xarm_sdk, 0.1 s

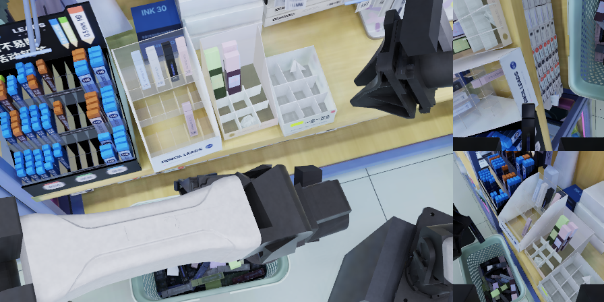R 211 -215 225, 34 74 -58, 91 -42 -1, 27. L 160 21 125, 59 18 -78, -81 14 -58, 10. Camera -51 0 775, 36 -6 -93, -17 -98 0
right.set_servo_cartesian([210.6, -214.8, 224.6, -178.5, -54.7, 63.9])
right.set_gripper_position(306)
left.set_servo_cartesian([160.4, 21.0, 124.5, -143.7, 13.2, -90.5])
left.set_gripper_position(120)

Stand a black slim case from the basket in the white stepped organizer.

right.set_gripper_position(307)
left.set_servo_cartesian([177.1, 26.4, 161.4, -142.6, 23.3, -101.6])
left.set_gripper_position(50)
